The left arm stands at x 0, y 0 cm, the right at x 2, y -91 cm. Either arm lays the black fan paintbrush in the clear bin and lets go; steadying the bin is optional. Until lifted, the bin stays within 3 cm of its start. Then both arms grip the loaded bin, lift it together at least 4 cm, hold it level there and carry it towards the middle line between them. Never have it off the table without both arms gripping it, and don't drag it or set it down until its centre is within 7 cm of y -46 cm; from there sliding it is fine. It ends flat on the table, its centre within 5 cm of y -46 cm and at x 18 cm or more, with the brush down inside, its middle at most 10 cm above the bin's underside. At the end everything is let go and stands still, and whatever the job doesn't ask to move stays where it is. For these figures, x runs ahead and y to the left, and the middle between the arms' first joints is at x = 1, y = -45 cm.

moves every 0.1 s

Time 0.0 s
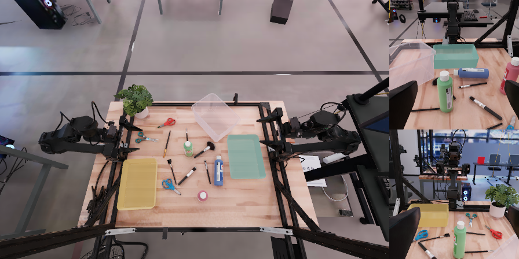C565 R559638314400502501501496600080 L442656312596527499499501400080

R497505500501500497464
R494509500502500495464
R485521501506501488476
R479530503508501483494
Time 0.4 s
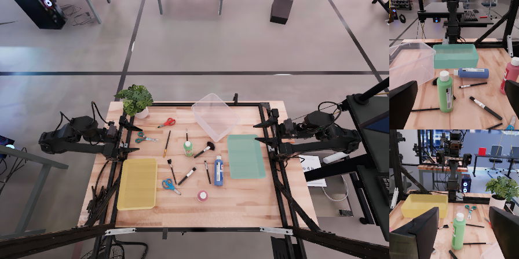C565 R555644314401513502501491600045 L442656312596527499499501400080

R474539504511501478500
R472542504512500476500
R471544503513499475500
R471543504513499475500
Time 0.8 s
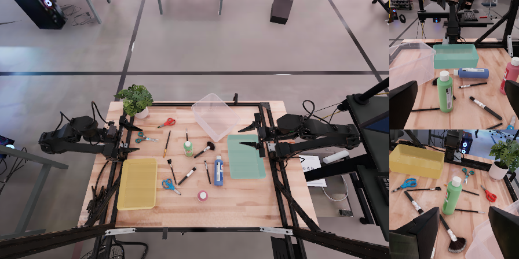C565 R544661316411544506495476597044 L442656312596527499499501400080

R470543503513498475500
R469544503513497474500
R470544504513496474500
R470544504513495474500
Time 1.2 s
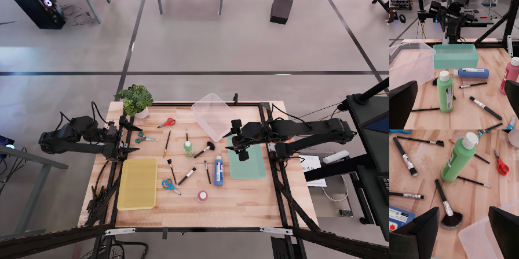C565 R532679317432573513479464591044 L442656312596527499499501400080

R470544504512494473500
R470544504511493473500
R472542503511493474500
R473540503510493475500
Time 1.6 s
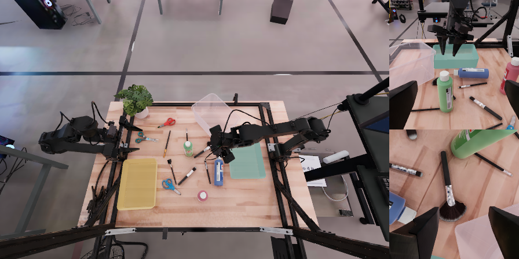C565 R520696319461590520456463582044 L442656312596527499499501400080

R478533503508493479500
R482527503506494483500
R489517502504496489500
R493511501503498493500
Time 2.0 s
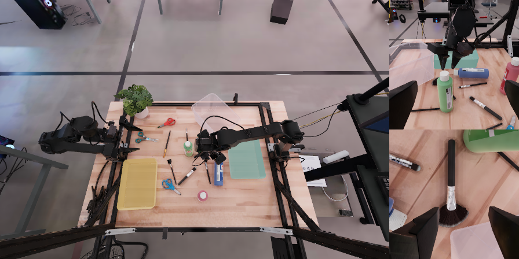C565 R514706320479595524443468576044 L442656312596527499499501400080

R497505501501499497500
R499503500
hold
hold
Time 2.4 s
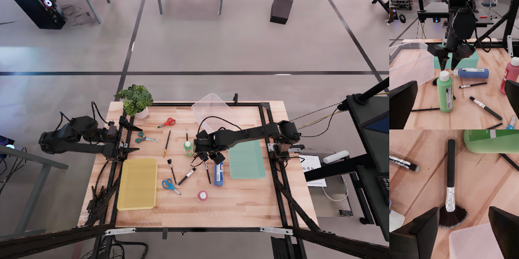C565 R514707320480595525442468575044 L442656312596527499499501400080

hold
R501505501500500497488
R501509503500500494488
R501518508500500489492
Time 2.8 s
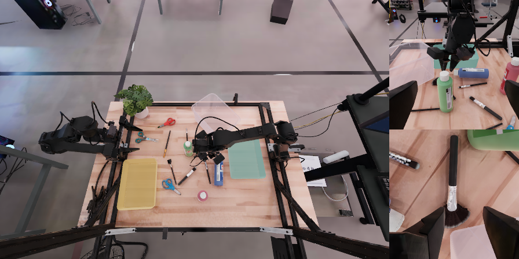C565 R514709321486596525441471575033 L442656312596527499499501400080

R501524511500500485500
R501526511500500486500
R502525510500500487500
R501525507500501492500
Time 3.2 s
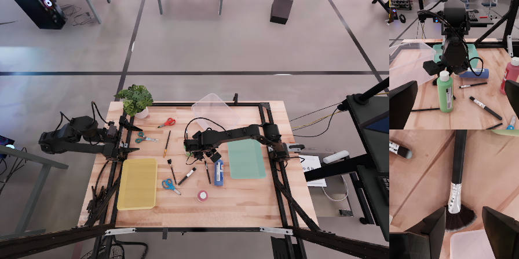C565 R515719325504597525436483575032 L442656312596527499499501400080

R500523505500501496500
R500521502
R500520502
R500515501
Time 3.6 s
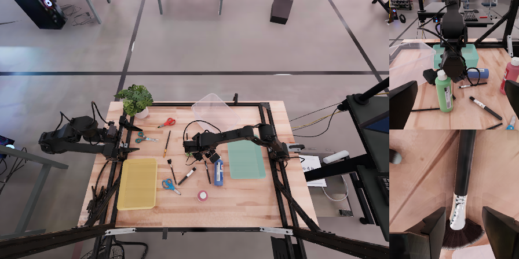C565 R514727326505597525437484576032 L442656312596527499499501400080

R501513501
R501509500
R501507500
R500504500500500499468
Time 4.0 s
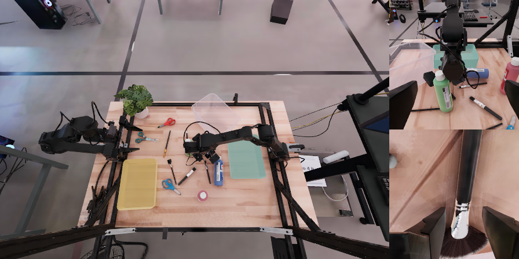C565 R514730326505597525437484576026 L442656312596527499499501400080

R501503500500500499468
R501502500500500499481
R502502501500500499487
R501502501500501500487
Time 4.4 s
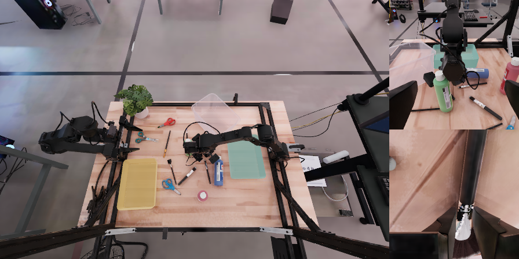C565 R514730326505597525437484576014 L442656312596527499499501400080

R501502500500500499487
R502502500
R501502501
hold
R502502500
R502502500
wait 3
R500494500500500501490
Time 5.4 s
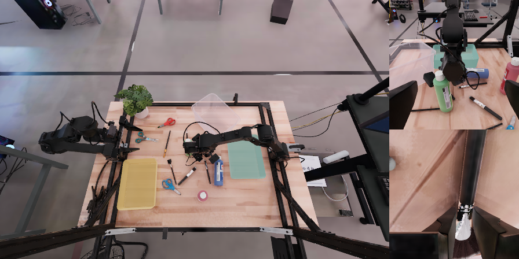C565 R514730326506597525437484576014 L442656312596527499499501400080

R500487500
R496475496500499507490
R492466492499498514490
R491461487499496519490
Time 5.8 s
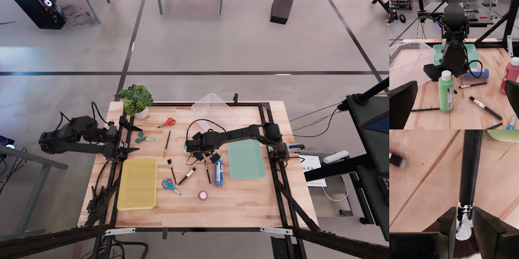C565 R512720324493597524438477575014 L442656312596527499499501400080

R491461484499495521490
R494454486497493515490
R496447489494492508490
R500448495493491498490
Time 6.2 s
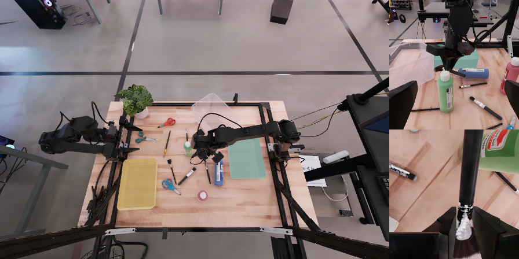C565 R509702319475595517435470570013 L442656312596527499499501400080

R504454499493491491490
R509462515492495491490
R513468528491498493490
R517476544491503498490
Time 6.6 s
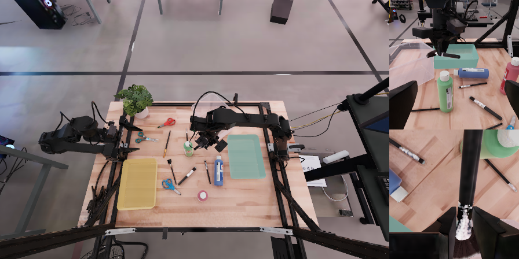C565 R513687326484599504429486569013 L442656312596527500499501400080

R520481552491506501490
R522487559492509504490
R522490560494509506490
R521493557496509507490
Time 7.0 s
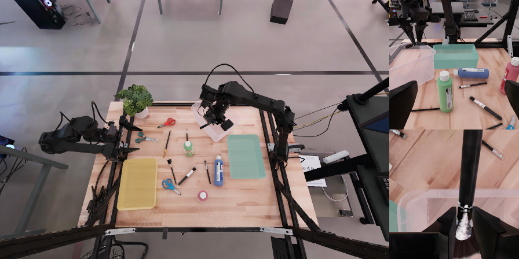C565 R521682350478598496439489578013 L442656312596527500499501400080

R520495556497510508490
R516497546498508507490
R513498538499506505490
R508498524499504503490
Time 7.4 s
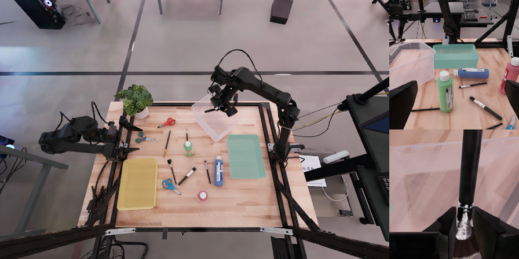C565 R528681367470595496449487585013 L442656312596527500499501400080

R506499516500503503490
R502499507
R501499502
hold
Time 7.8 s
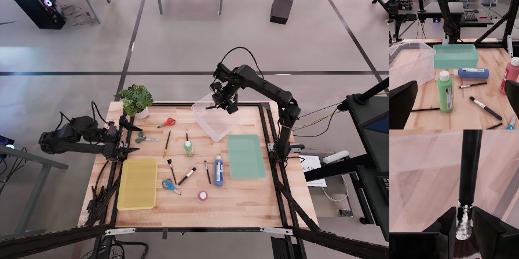C565 R529681370468595497451486586013 L442656312596527500499501400080

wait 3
R500506500
R499512501500499499490
R499526501
R499534502
